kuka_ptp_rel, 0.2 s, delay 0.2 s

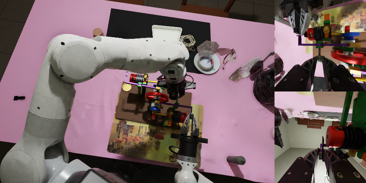R joints -22 -30 -41 -120 -148 38 66, 399 -117 190, 92 37 7, -37 93 -7, 11. L joints -29 -80 49 -78 -35 -26 -45, 455 -23 192, -5 -29 -96, -36 90 -25, 12. Camera 152 -5 960, 28 17 -95, 53 -85 0

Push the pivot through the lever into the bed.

R: GRIP(0.0)
L: PTP_REL {A1 -0.11, A2 -0.02, A3 -0.12, A4 -0.46, A5 -0.02, A6 0.35, A7 0.10}
L: GRIP(0.0)
